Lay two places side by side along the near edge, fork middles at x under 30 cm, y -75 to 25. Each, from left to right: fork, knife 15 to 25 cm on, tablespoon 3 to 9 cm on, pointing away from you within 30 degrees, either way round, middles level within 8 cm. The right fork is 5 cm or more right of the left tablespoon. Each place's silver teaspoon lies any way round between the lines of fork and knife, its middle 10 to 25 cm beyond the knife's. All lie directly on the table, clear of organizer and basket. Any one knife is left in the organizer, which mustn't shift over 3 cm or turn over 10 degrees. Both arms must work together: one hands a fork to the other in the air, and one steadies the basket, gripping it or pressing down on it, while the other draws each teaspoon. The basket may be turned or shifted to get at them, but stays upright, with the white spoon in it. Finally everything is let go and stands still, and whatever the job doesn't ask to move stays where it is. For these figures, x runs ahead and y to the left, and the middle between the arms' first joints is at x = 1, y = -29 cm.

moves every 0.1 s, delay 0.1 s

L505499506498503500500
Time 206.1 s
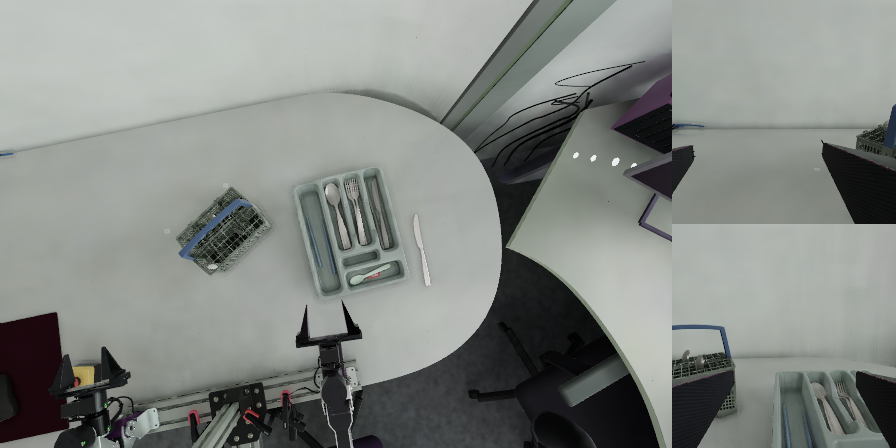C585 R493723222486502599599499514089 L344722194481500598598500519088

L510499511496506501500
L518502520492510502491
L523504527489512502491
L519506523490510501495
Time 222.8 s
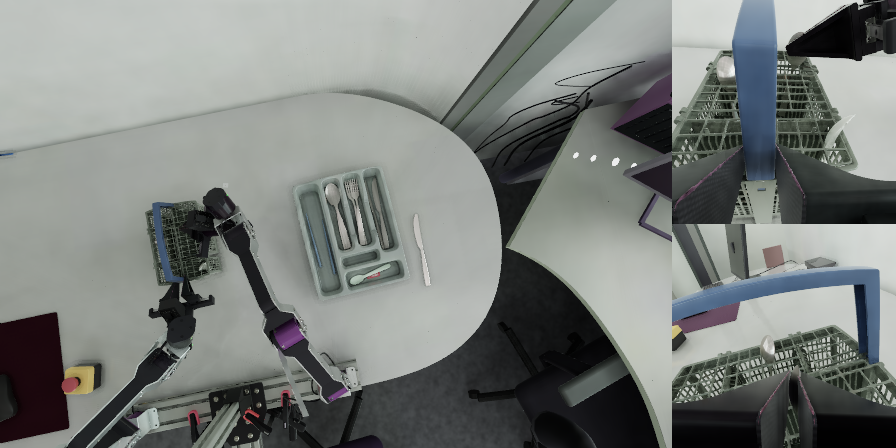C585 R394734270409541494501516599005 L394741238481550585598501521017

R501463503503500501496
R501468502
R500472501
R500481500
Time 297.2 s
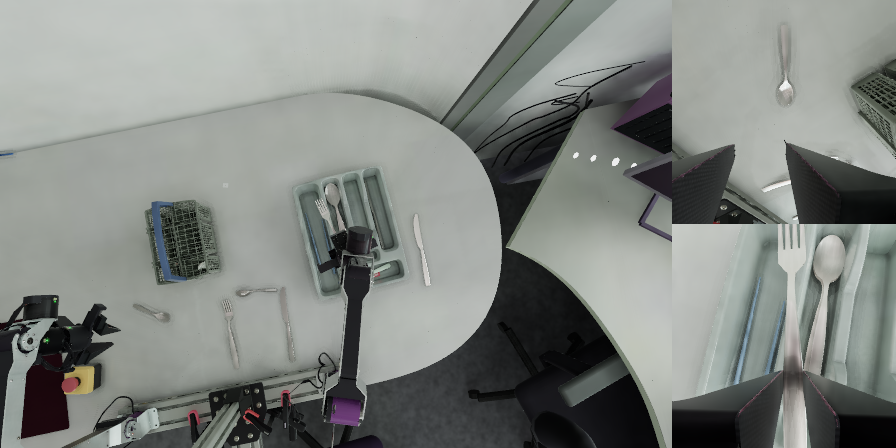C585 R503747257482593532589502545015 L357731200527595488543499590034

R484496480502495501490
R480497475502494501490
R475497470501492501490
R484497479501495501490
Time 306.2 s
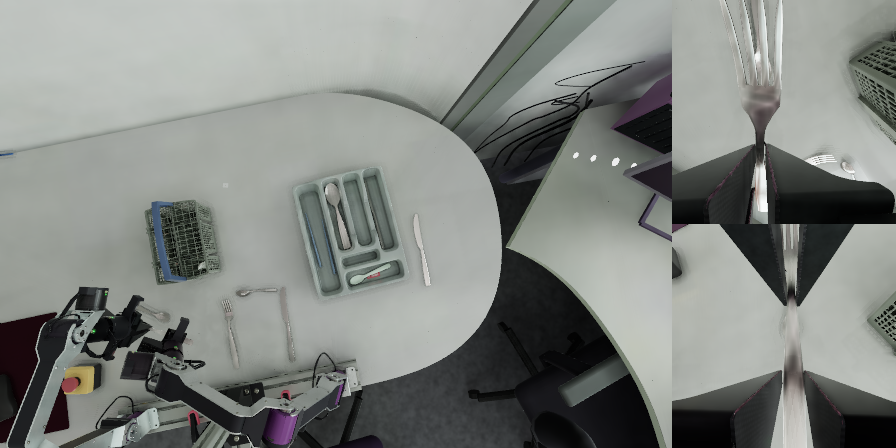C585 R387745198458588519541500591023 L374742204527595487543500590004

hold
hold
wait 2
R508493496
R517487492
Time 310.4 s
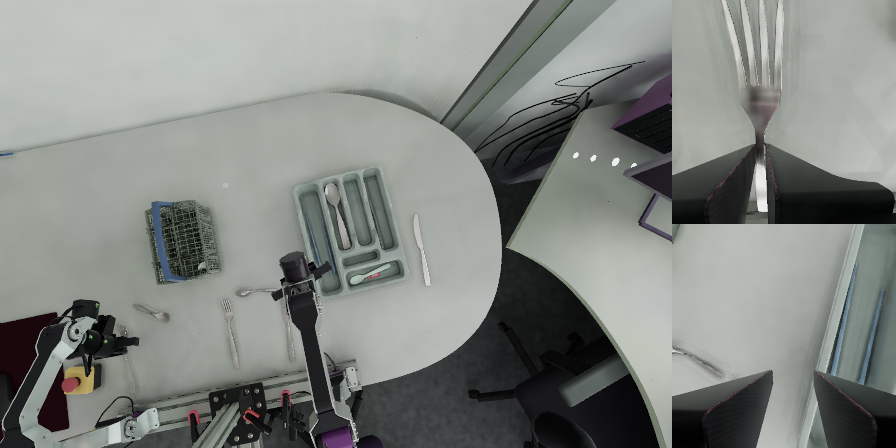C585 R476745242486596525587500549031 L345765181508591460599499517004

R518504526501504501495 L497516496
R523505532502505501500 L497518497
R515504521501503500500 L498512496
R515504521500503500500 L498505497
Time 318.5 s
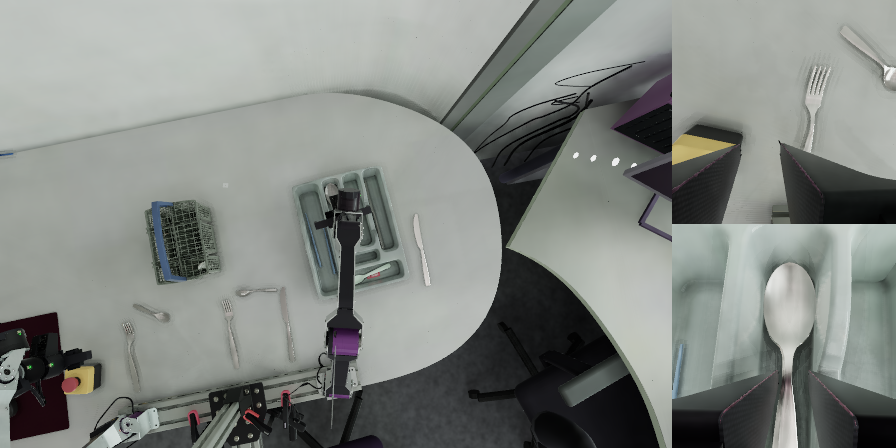C585 R503767286489594533595501530017 L326744184502600491597500525025

R498501500499500500490
R499501500499500500494
R499502500500500500494
R499502499500500500494
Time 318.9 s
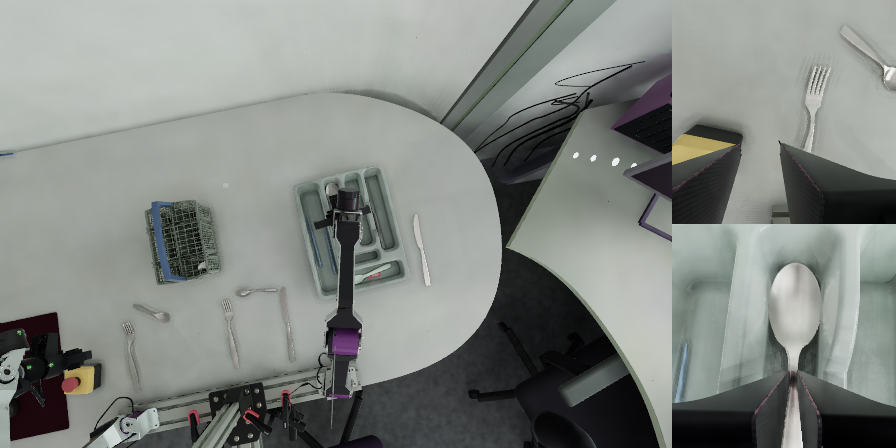C585 R503767286489594533595501530007 L326744184502600491597500525025

hold
hold
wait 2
R499491500
R499482500
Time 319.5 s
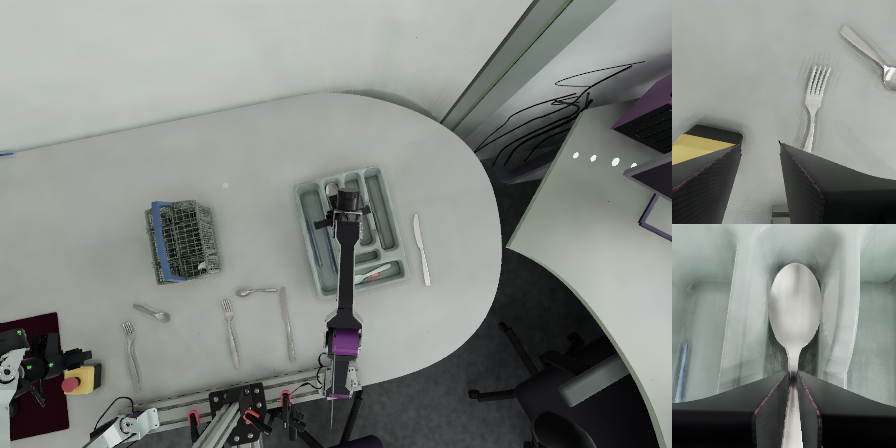C585 R503767286489594533595501530007 L326744184502600491597500525025

R499465500
R499450501
R490450490
R480458479503501500494
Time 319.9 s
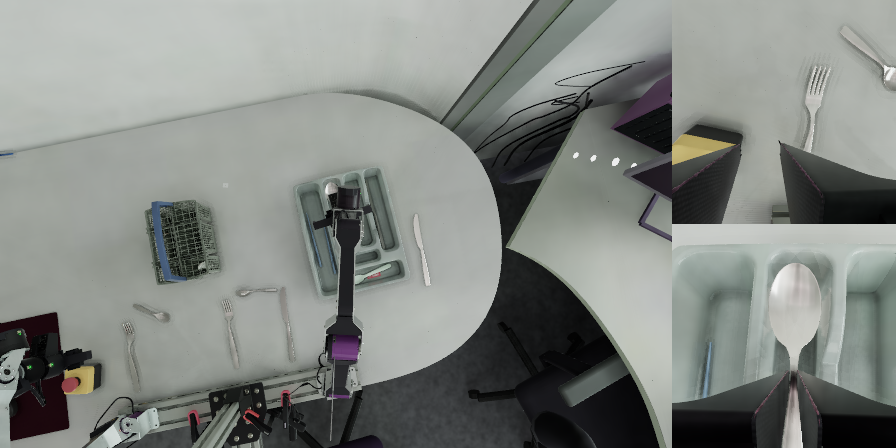C585 R502756285489594531595501530007 L326744184502600491597500525025

R474477469
R474491467
R477499467499501500494
R485499478
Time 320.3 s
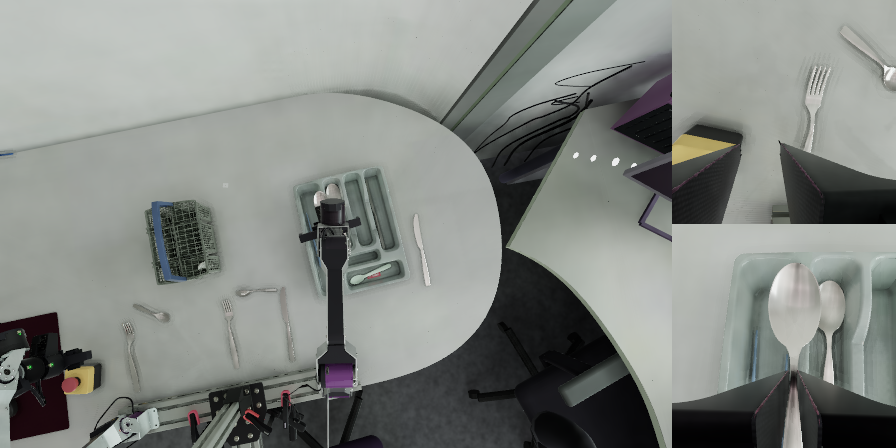C585 R493748274489594532596501529007 L326744184502600491597500525025

R485498479
R482498475501501499494
R476498468
R483498478
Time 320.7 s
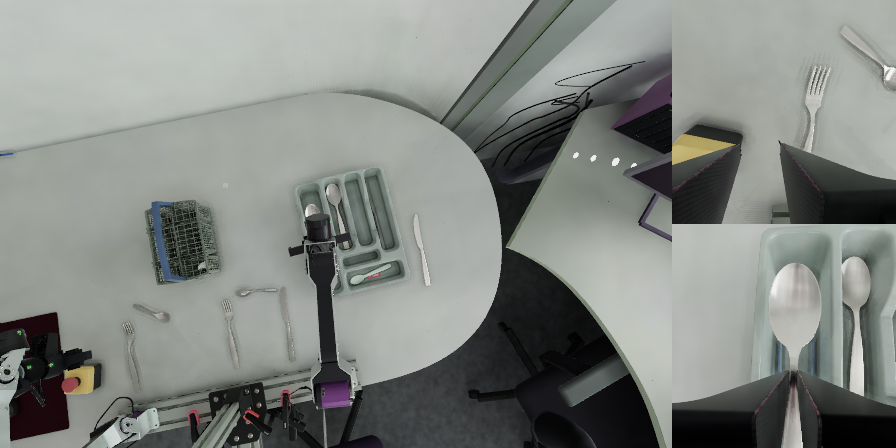C585 R486749265490594532596501527007 L326744184502600491597500525025

R485498479501500500494
R482498475501502500494
R477498469
R483498480
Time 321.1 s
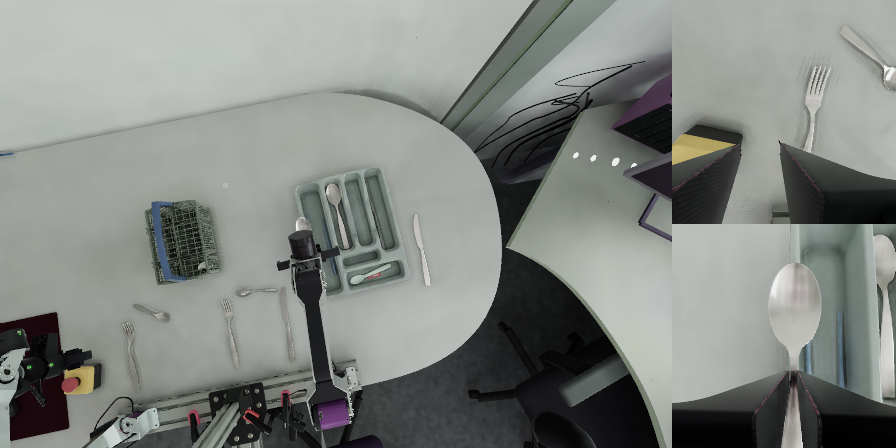C585 R479749255490594532597501526007 L326744184502600491597500525025

R485498480
R482499475500502500494
R477498469
R484498479
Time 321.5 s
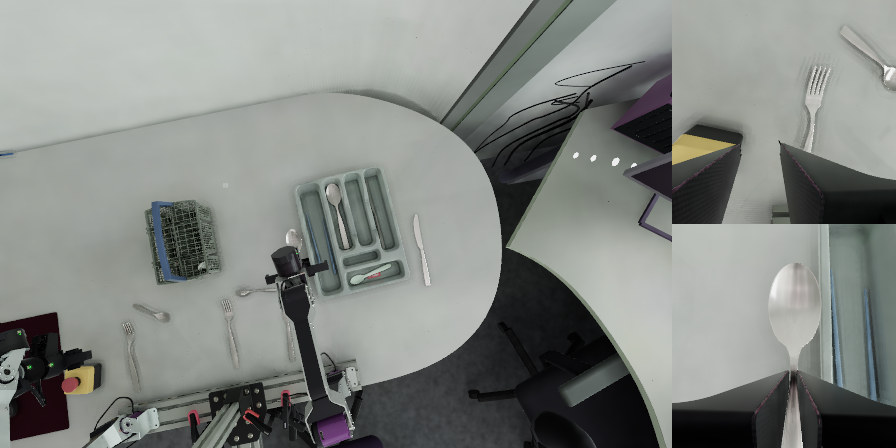C585 R472749246491594532597501524007 L326744184502600491597500525025

R485498479
R482499474501501500494
R476499469
R485499479
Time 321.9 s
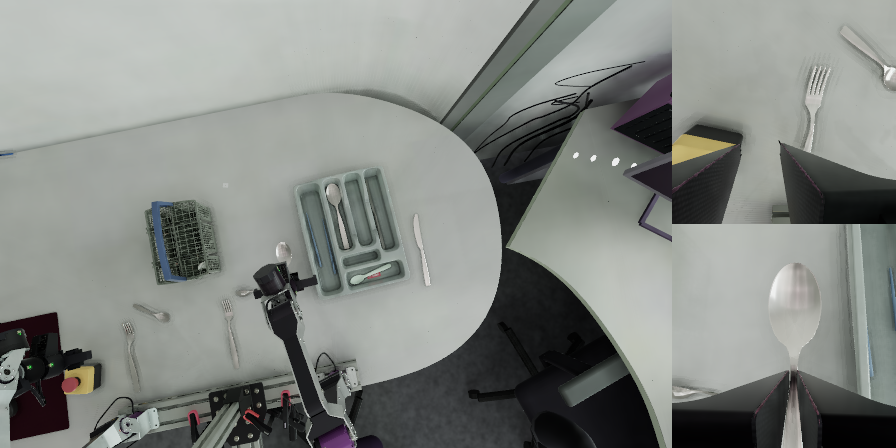C585 R465749237491594533597501523007 L326744184502600491597500525025

R485499479500500500494
R482499475
R475499469
R485499480
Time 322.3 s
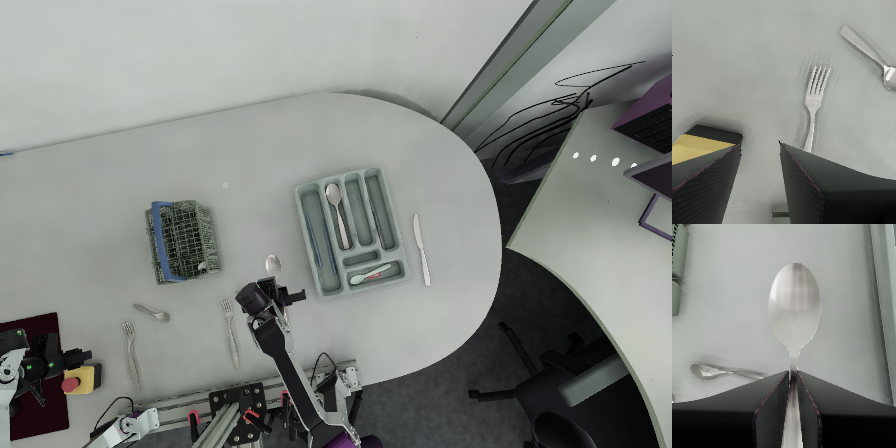C585 R457749228491594533598502522007 L326744184502600491597500525025

R484499481500499499494
R480500477
R473500471500499500494
R483500481
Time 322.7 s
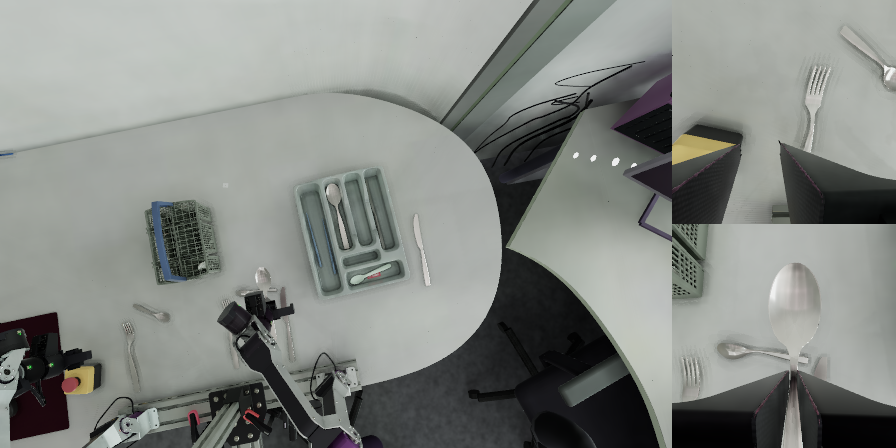C585 R450749219491594533598502521007 L326744184502600491597500525025

R482500483
R477501480500501499494
R470501474
R481501484
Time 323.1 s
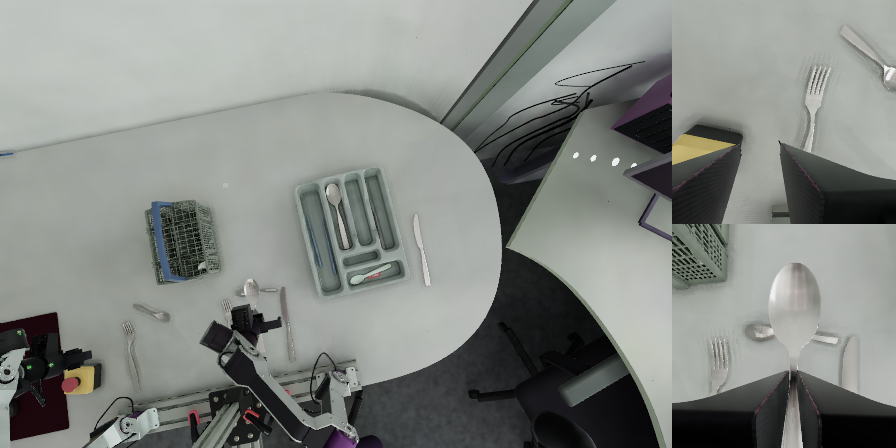C585 R441749211492594533598502520007 L326744184502600491597500525025

R480500486500500499494
R474500483
R466501478
R478501486
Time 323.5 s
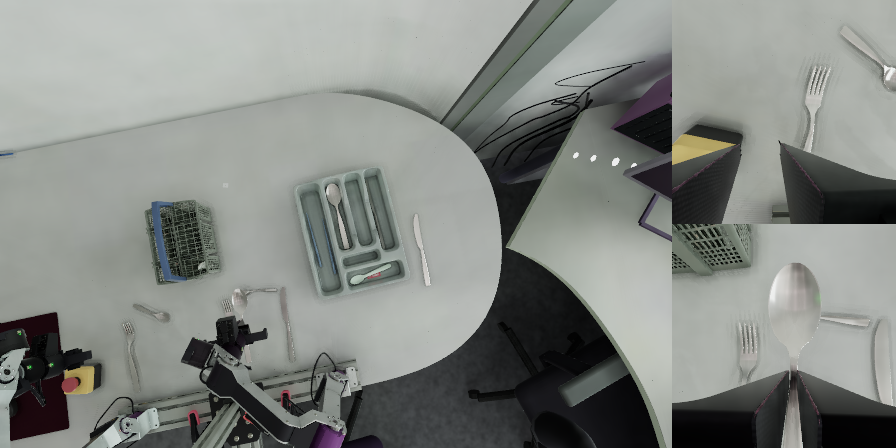C585 R432750204492594533598501519007 L326744184502600491597500525025

R478501488
R472501486
R464502483500500500494
R477502489
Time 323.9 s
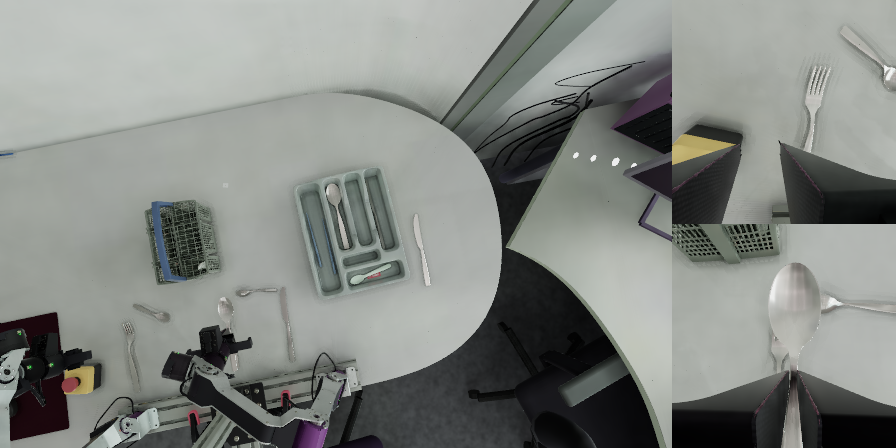C585 R422751199492594533598502519007 L326744184502600491597500525025

R477502490
R472501488
R463502485
R475501490
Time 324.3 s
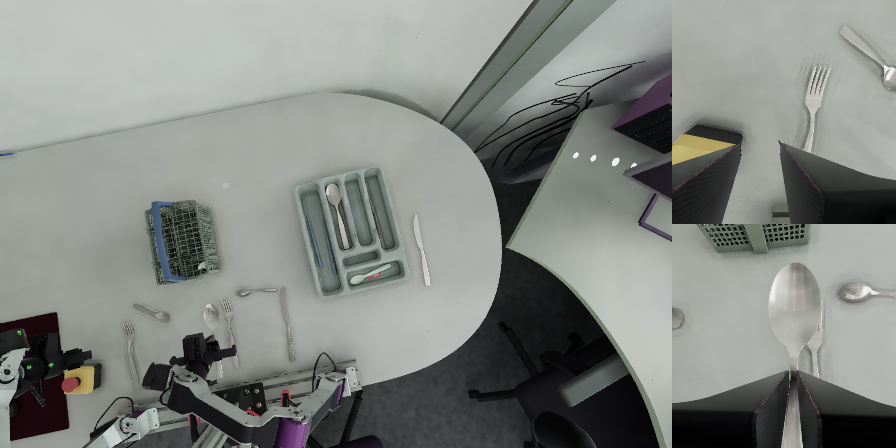C585 R412751194492594532598501519007 L326744184502600491597500525025

R477507491
R474512489501501500494
R471515487
R482522491
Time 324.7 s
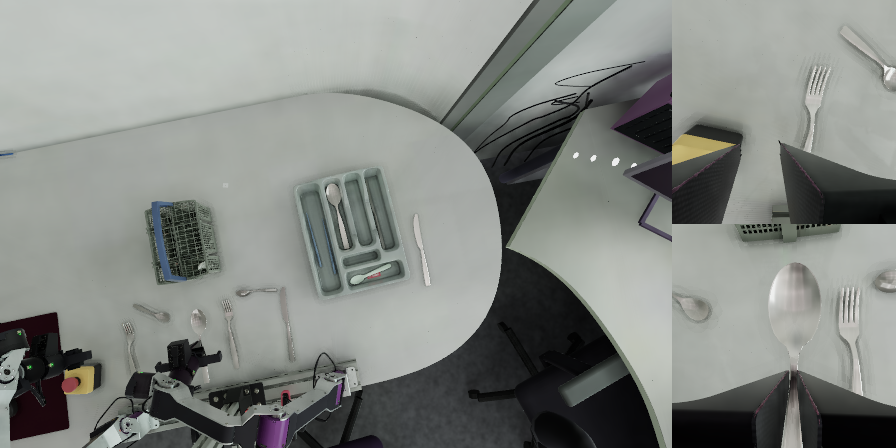C585 R402755190493594533598501518007 L326744184502600491597500525025

R492524497
R498523500
R500520499
R500515499
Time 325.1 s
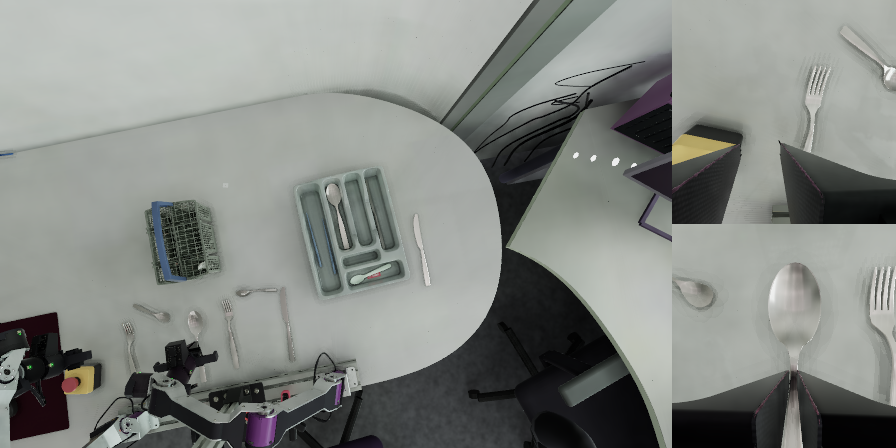C585 R398763188492594533598502519007 L326744184502600491597500525025

R500512499
R500509500
R501508500
R501508500
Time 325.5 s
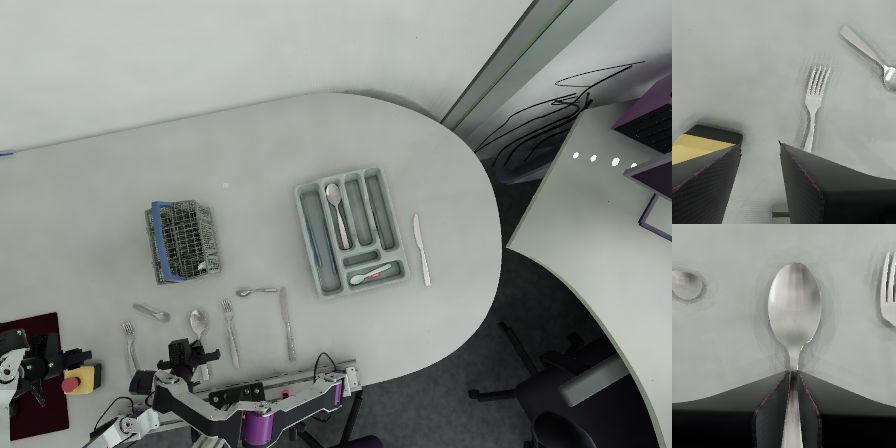C585 R398767188492594533598501519007 L326744184502600491597500525025

R500508500
R500508500
R500505500
R501502500
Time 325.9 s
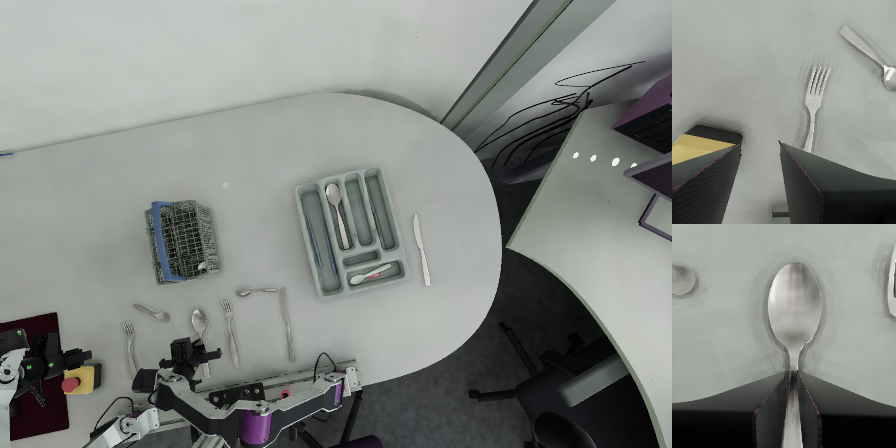C585 R398770188492594533598502519007 L326744184502600491597500525025

R501502500
R501502500
R501502500
R501502500
R501502500
R501502500
R501502500
R501502500
R501502500
R501502500
R501502500500501499518
R501502500500501499518
R500501500499500499513
R498496500
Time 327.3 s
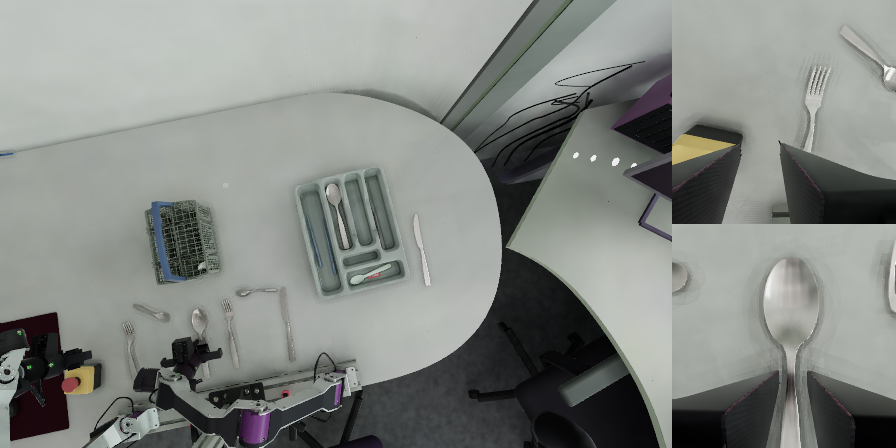C585 R398771188494594533598500518022 L326744184502600491597500525025

R498495500
R498496500
R499496500
R499484500
R499473500
R500453503
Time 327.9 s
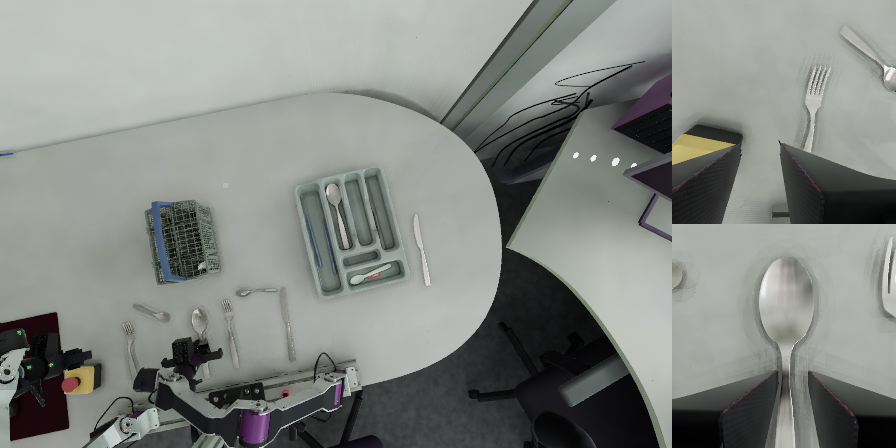C585 R399770188496594533598498518023 L326744184502600491597500525025

R503441505
R514452509500499503500
R524469514500499504500
R534482516
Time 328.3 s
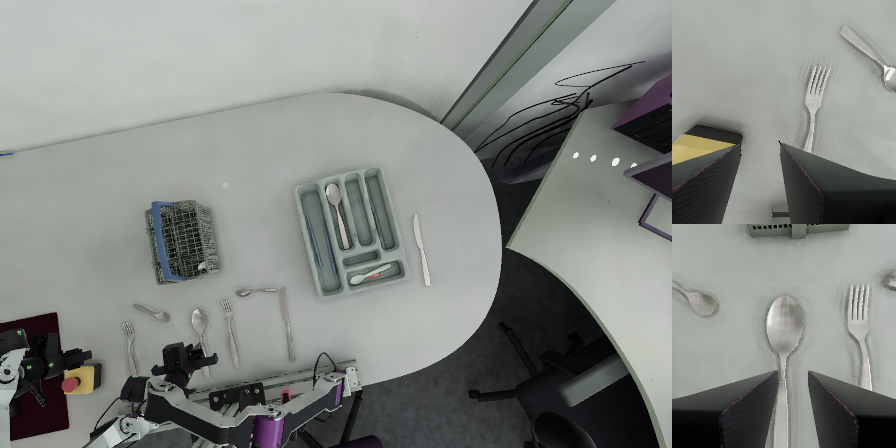C585 R402753190493594533598500520023 L326744184502600491597500525025

R523490510
R522493509
R528496512
R536495516
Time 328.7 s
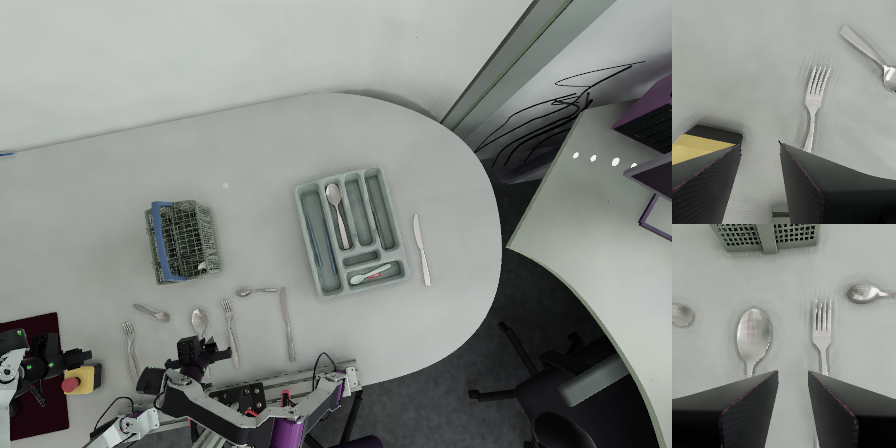C585 R413751194493594533598500520023 L326744184502600491597500525025

R525495511
R524496511
R527496515500499501500
R534496519
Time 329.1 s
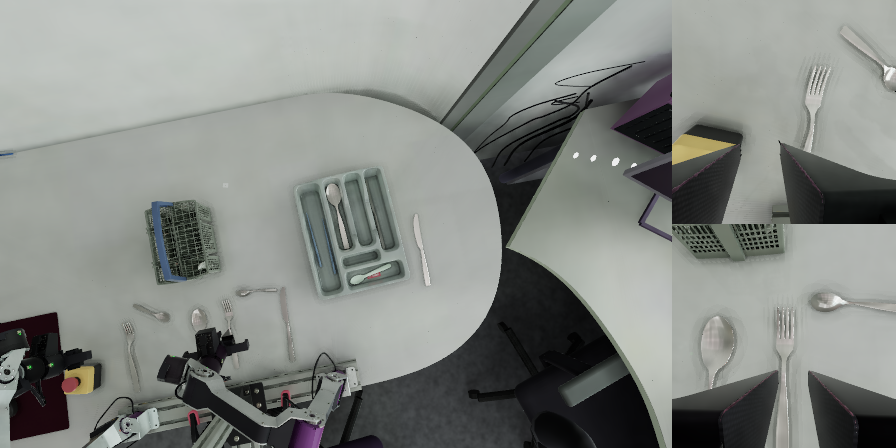C585 R424750199494594533598499520023 L326744184502600491597500525025

R523496512
R522496513
R526497518
R532497523500500502500
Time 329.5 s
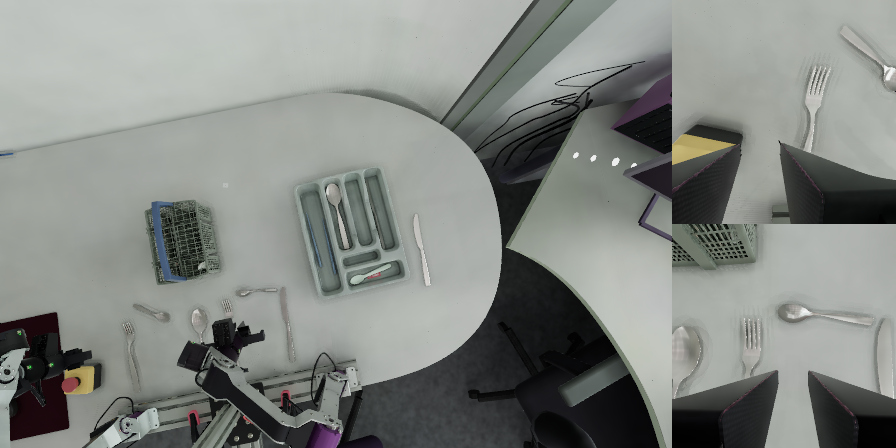C585 R434750205494594533598499521023 L326744184502600491597500525025

R522497515
R521496516
R523497521
R529497526
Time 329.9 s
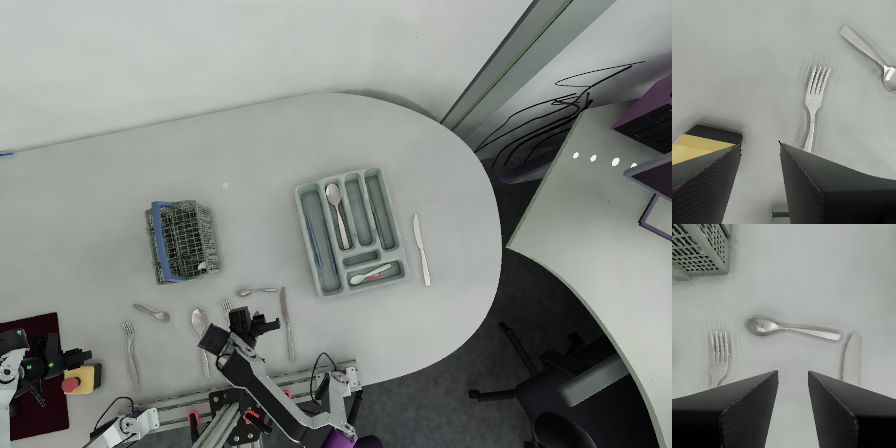C585 R444750212493594533597500523023 L326744184502600491597500525025

R520497517
R519497518500501501500
R521498523
R527498529501501501500
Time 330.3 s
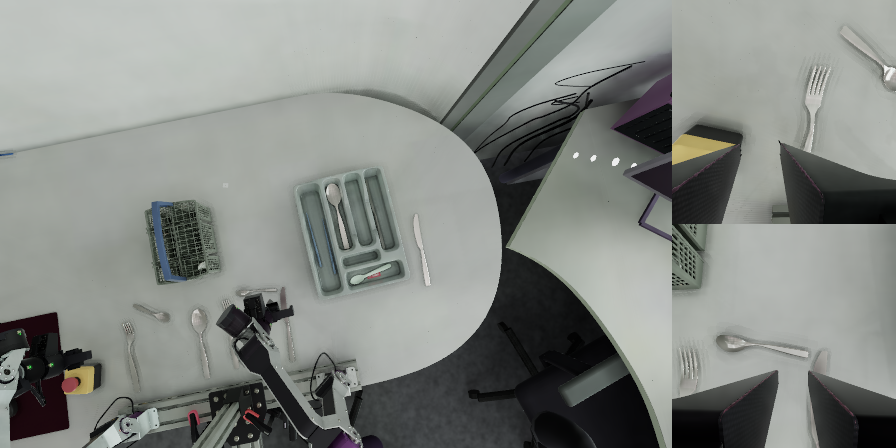C585 R452750220493594532597500523023 L326744184502600491597500525025

R518498519
R517498519
R519498524500499501500
R525499531
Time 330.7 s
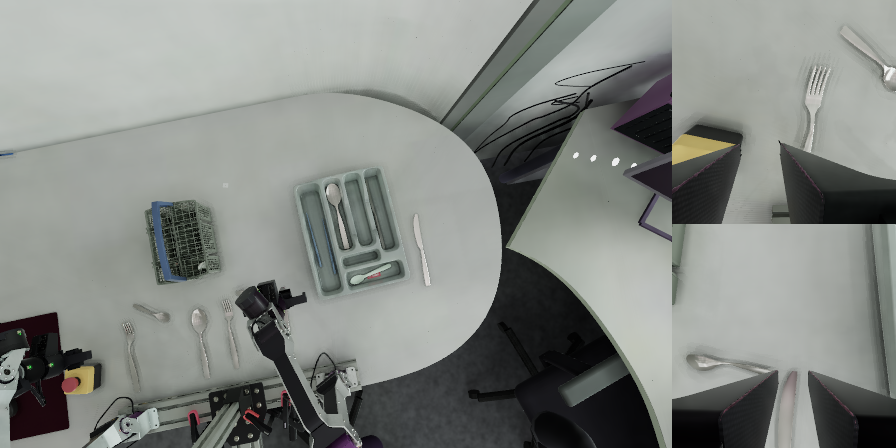C585 R460750229493594532597499524023 L326744184502600491597500525025

R516498522
R516498521501500501500
R519498526
R525498532
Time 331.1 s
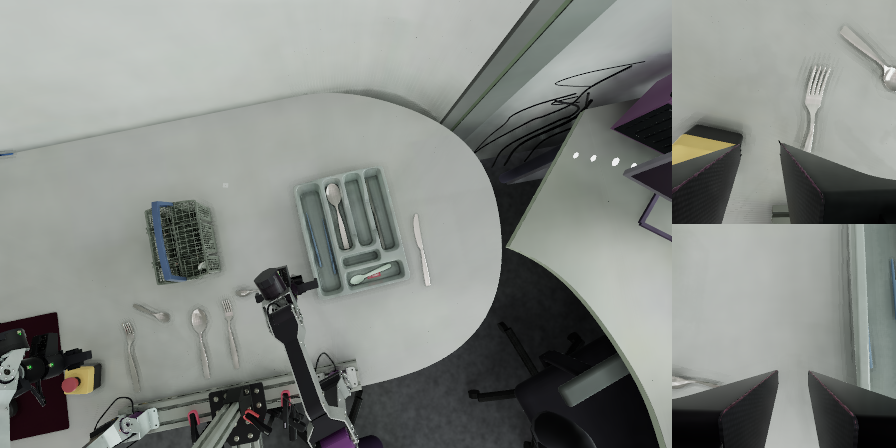C585 R468750237492594532597499525023 L326744184502600491597500525025

R517498522
R516498522500500501500
R519498526
R525498531
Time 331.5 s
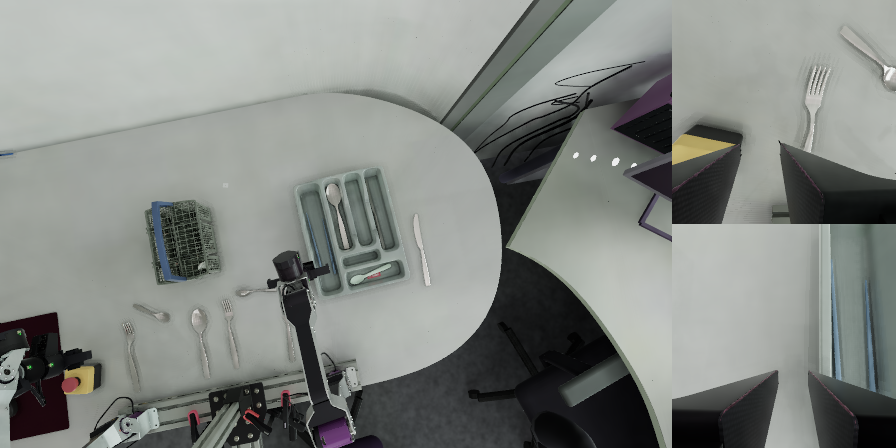C585 R475750247491594532597500526023 L326744184502600491597500525025

R517498522
R517498522501500501500
R520498526
R526499531500500501500
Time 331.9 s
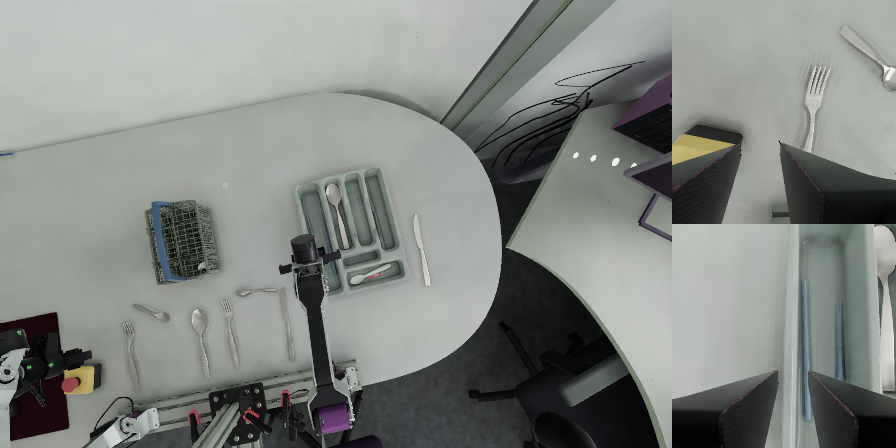C585 R483751256491594533596500527023 L326744184502600491597500525025

R517499522
R517499522
R520498525501499500500
R524498529
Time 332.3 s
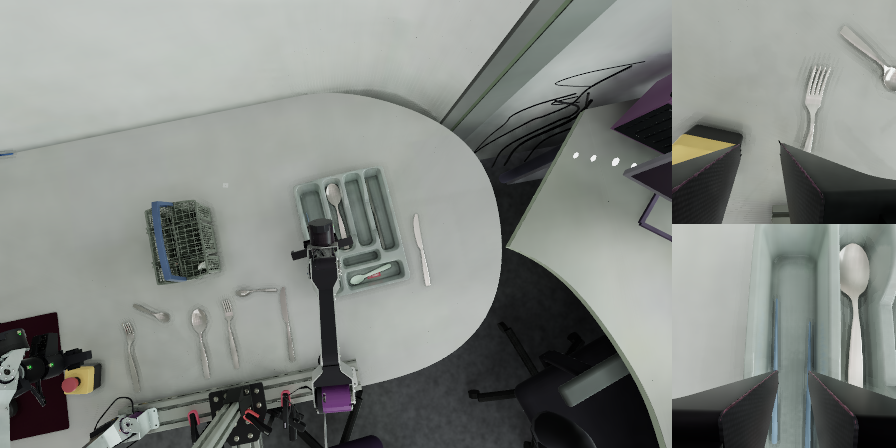C585 R490751265491594532596500527023 L326744184502600491597500525025

R518498521
R514500518
R511500516500499501500
R512501514
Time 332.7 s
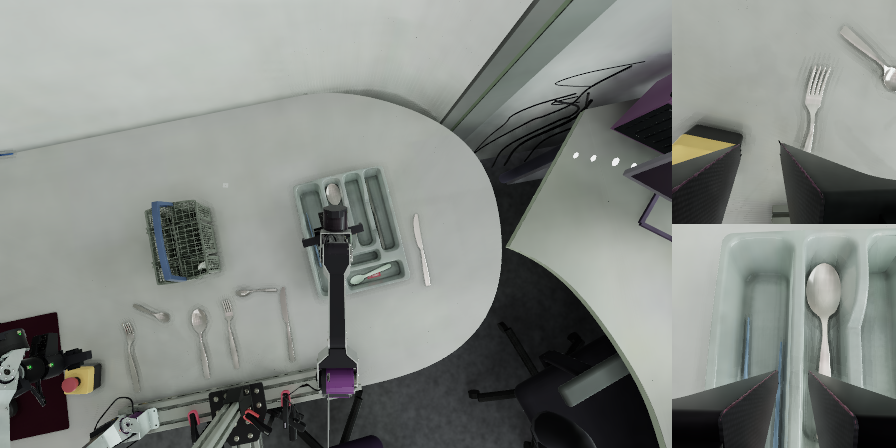C585 R497751273491594533596500527023 L326744184502600491597500525025

R510501512
R508500510
R506499508
R505498507
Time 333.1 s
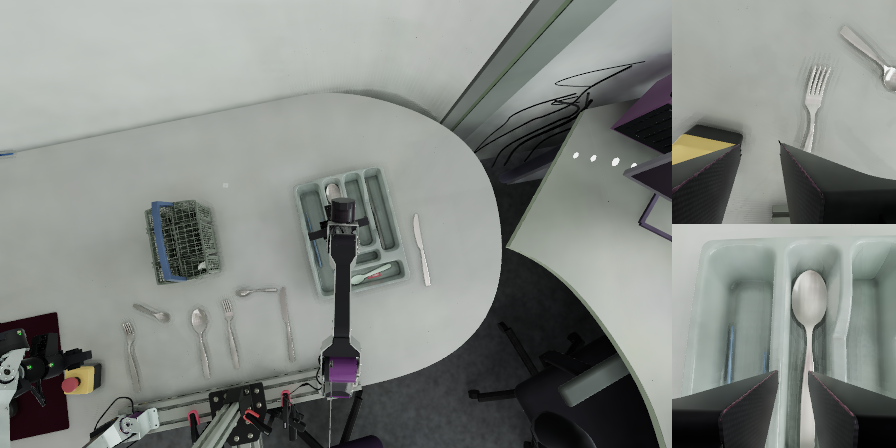C585 R500753277491594532596500528023 L326744184502600491597500525025

R505498506
R506498507501499500500
R506499506
R503498504
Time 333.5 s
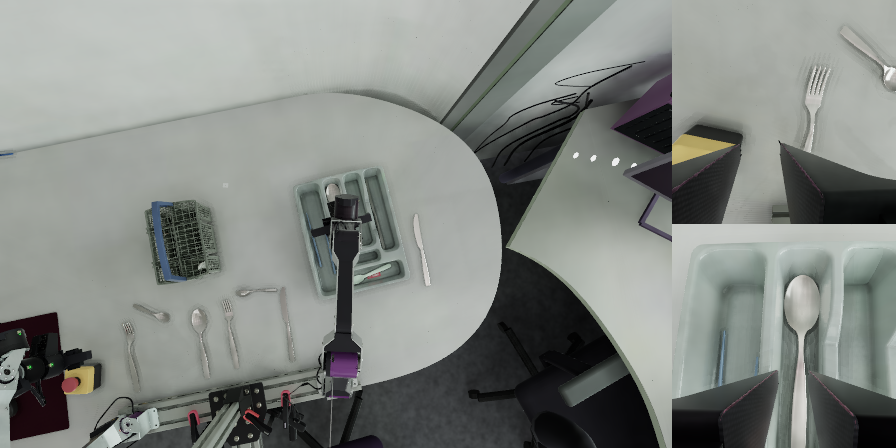C585 R502753280491594533596500528023 L326744184502600491597500525025

R501497502
R501497501
R500497500
R500497500
R501496501
R501496501
R501497501
R501497500
R500497500
R500497501
R501496501
R501496501
R501496501
R501497501
R500497500
R500497500
R501497501
R501496501
R500496501
R500497500
R501497500
R501497501
R501496501
R501496501
R500505504
R500514506501501501500
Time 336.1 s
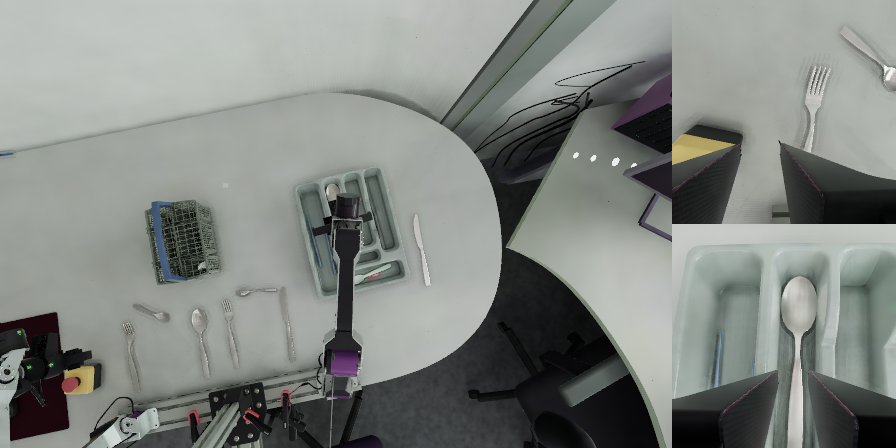C585 R503754280491594533596500528023 L326744184502600491597500525025

R499521508
R498522506499502501500
R498519506
R499514505
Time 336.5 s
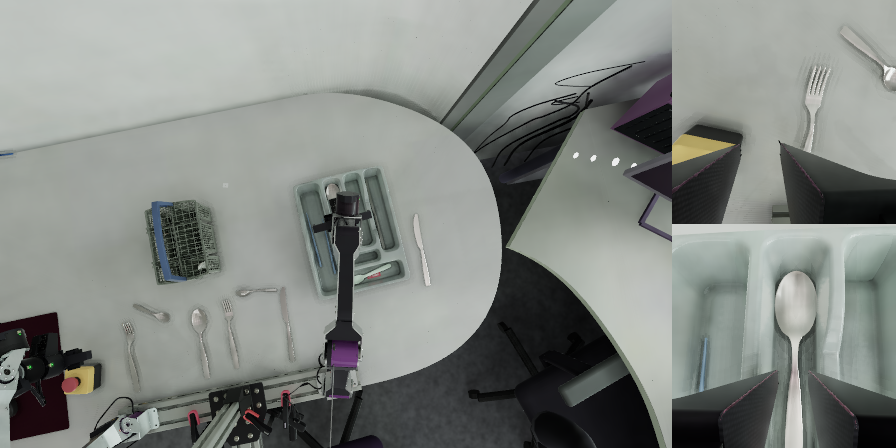C585 R503761283491594533597500526023 L326744184502600491597500525025

R500509504
R500506504
R500505504
R499506504
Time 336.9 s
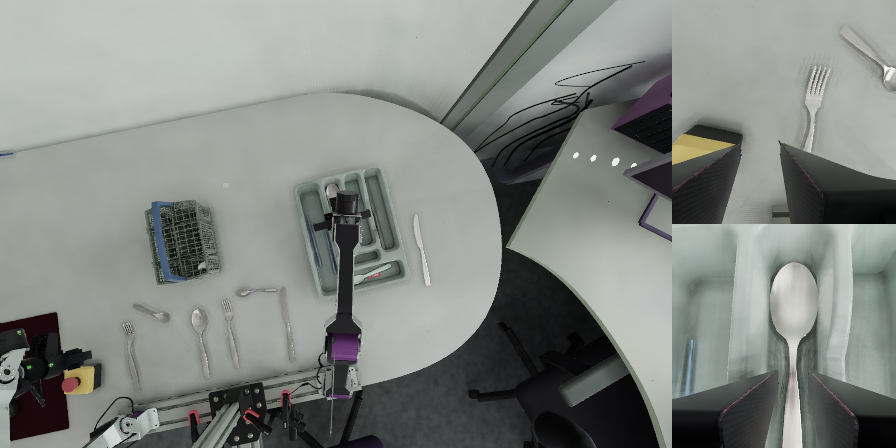C585 R503766284491594532597501526023 L326744184502600491597500525025

R499505504
R499505504
R499504504
R499501502
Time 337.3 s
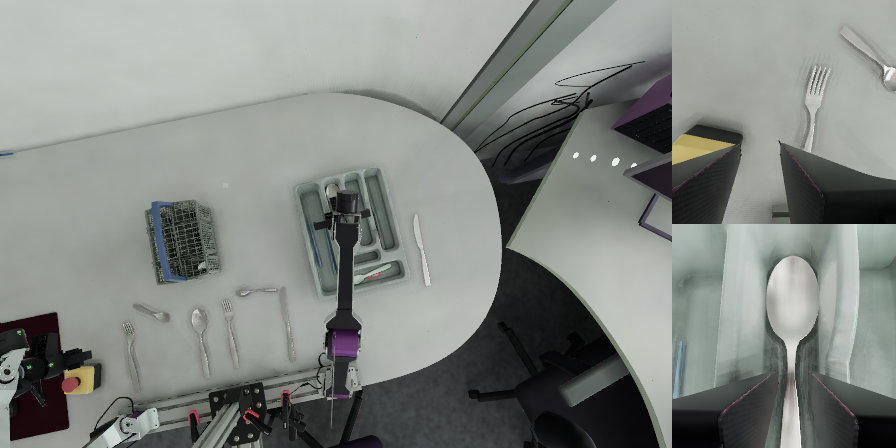C585 R503769285491594532597501526023 L326744184502600491597500525025

R498499502
R498498502501500500477
R498497502501500500477
R499497501501500500489
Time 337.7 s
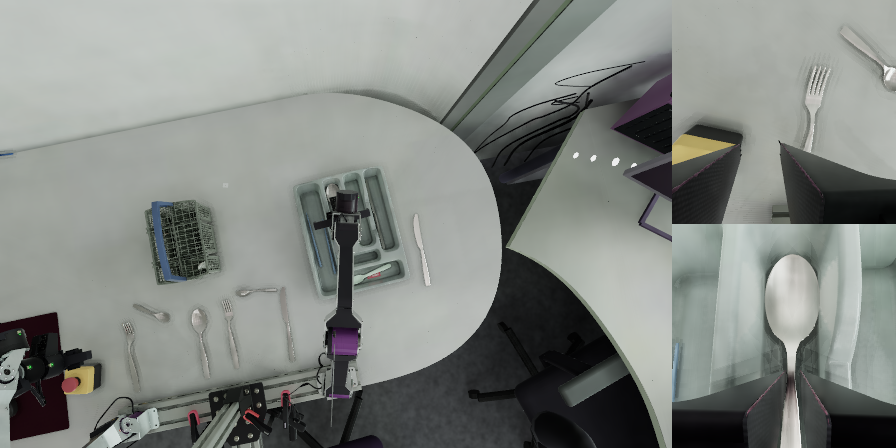C585 R503769285491594532597501526009 L326744184502600491597500525025

R499497501501500500494
R499497502501500500494
R499497501501500500494
R500496501
R499497501
R499497501
R499497501
R500497501
R500497501
R499497501
R499497501
R499497501
R499497501
R500497501
R499498501
R500497501
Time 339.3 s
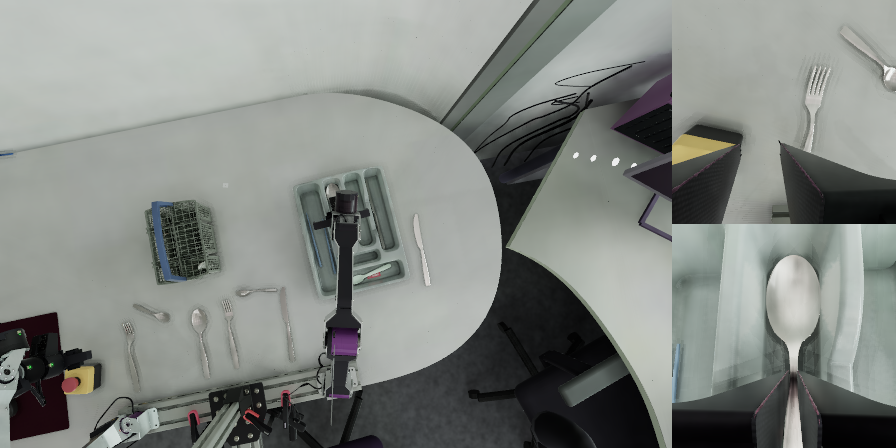C585 R503769285491594533597501525007 L326744184502600491597500525025

R500498501
R500498501
R500497501
R500497501
R500498501
R500498501
R500498501
R500498501
R500498501
R500498501
R499498501
R500498501
R500489500
R500480500
R500462502
R500451503
R495451491
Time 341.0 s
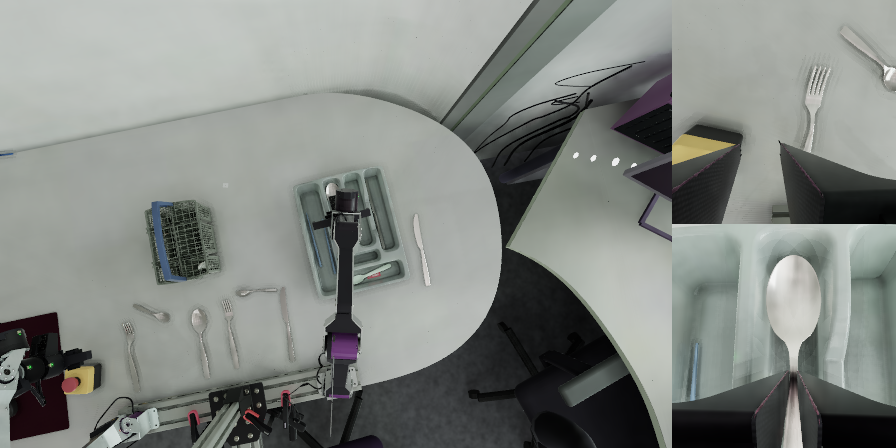C585 R502761284491595531597501526007 L326744184502600491597500525025

R491456478502501500494
R488475466
R488492463
R489501461499501500494
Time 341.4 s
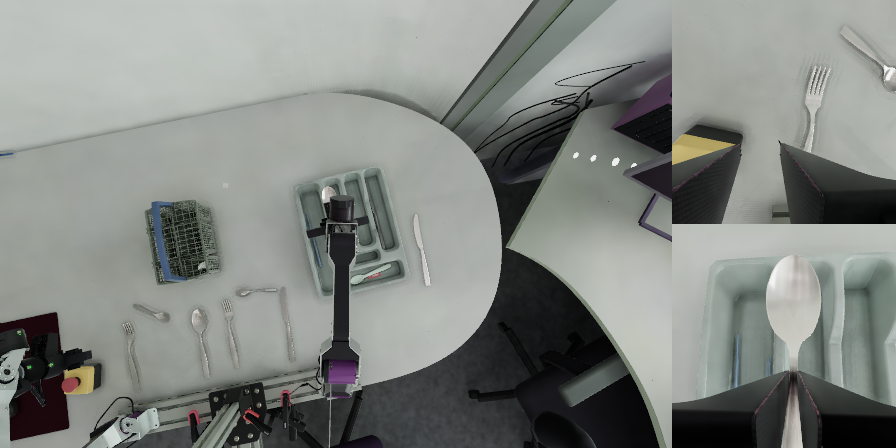C585 R499748276491594534597501525007 L326744184502600491597500525025

R493502474
R492500475
R491501470
R488501462500501500494
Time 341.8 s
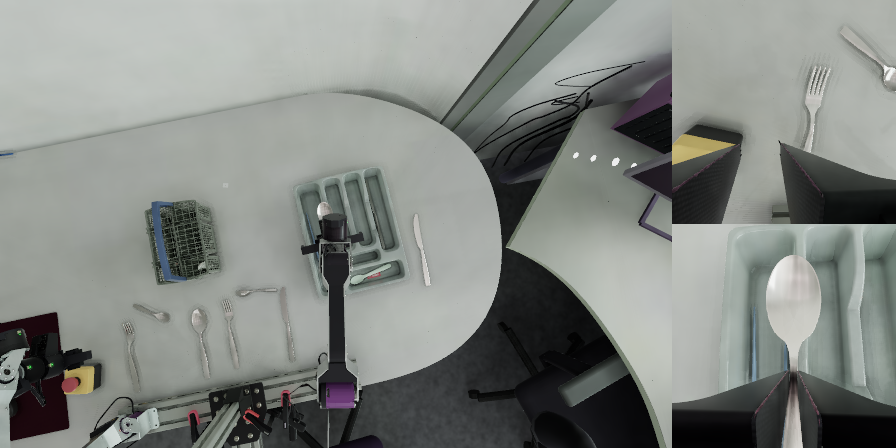C585 R496749265491594533597501524007 L326744184502600491597500525025

R492501475
R492500475
R491501471
R488501463
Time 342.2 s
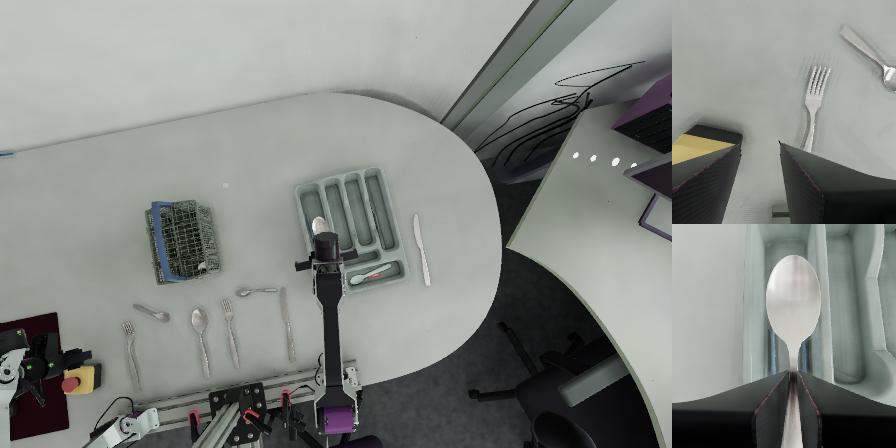C585 R492749254491594533597501522007 L326744184502600491597500525025

R493501475
R493500476501501500494
R491501471
R487501463
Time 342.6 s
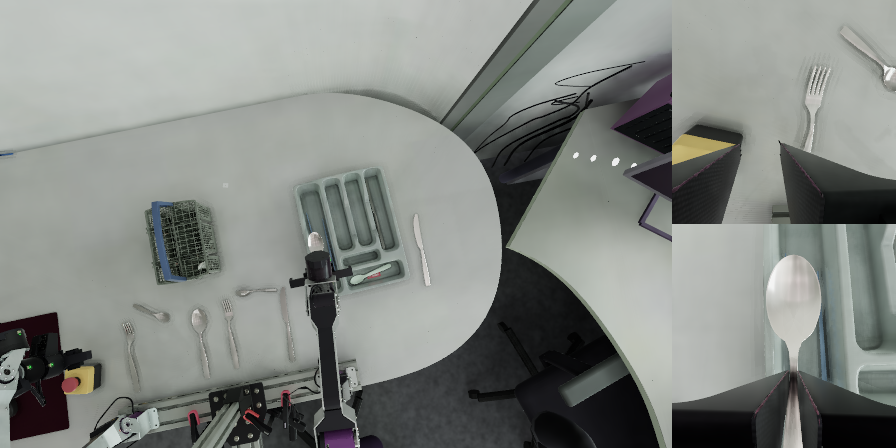C585 R488750243492594533598501521007 L326744184502600491597500525025

R492501475
R493501475
R492502470500501500494
R488501463
